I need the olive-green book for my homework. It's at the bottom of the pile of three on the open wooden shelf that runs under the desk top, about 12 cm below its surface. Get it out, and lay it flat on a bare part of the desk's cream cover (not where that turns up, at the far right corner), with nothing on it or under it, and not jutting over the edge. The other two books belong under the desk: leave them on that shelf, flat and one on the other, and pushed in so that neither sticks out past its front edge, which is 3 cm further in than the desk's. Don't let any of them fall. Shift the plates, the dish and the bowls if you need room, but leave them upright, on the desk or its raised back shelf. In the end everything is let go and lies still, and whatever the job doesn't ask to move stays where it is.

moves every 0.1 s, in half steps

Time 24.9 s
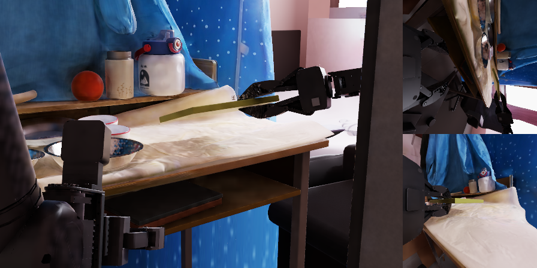C513 R520545495409525532518595475012e626461495 L474578422509538592600499491080e464482336

R494536492484496493504
R494538492486496492500
R497520497483498489518
R497504500480500486518
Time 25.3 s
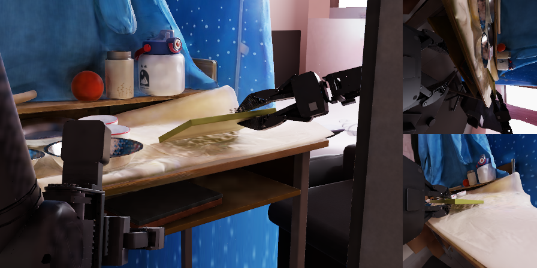C513 R519550494410535527525590464020e625460497 L474578422509538592600499491080e464482336

R494500503494500477520
R497510500507502470511
R497512494508502469513
R498514490508502469509
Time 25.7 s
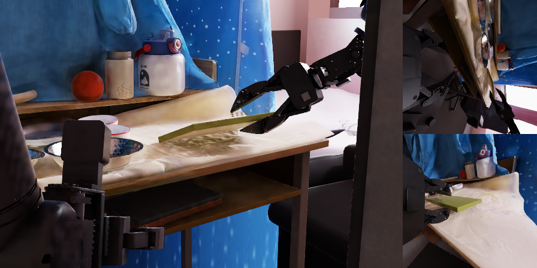C513 R519553496421553530544584468039e625460498 L474578422509538592600499491080e464482336

R494516492508502469516e497530472
R494524489507502467512
R515512484503502483510
R534502474500500497505
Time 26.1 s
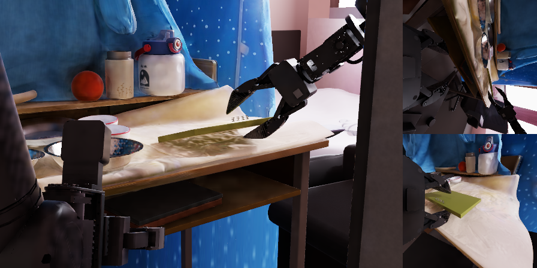C513 R519555495430562534556578472053e625464494 L474578422509538592600499491080e464482336

R551506471
R552506470
R544476475497500497513
R538448478497500497513
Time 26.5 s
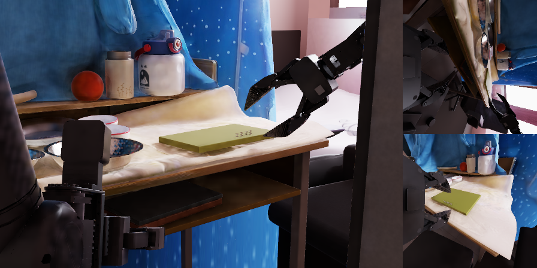C513 R527553491430563534556578472058e627459494 L474578422509538592600499491080e464482336

R531434480497500497521e520450514
R532436476496500496515e519448512
R522466486497502497510
R513496490
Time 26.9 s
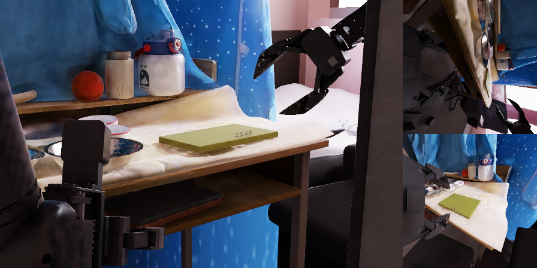C513 R531540488430563534556578472079e630451497 L474578422509538592600499491080e464482336

R507504496
R506504497
R506506497
R506506497
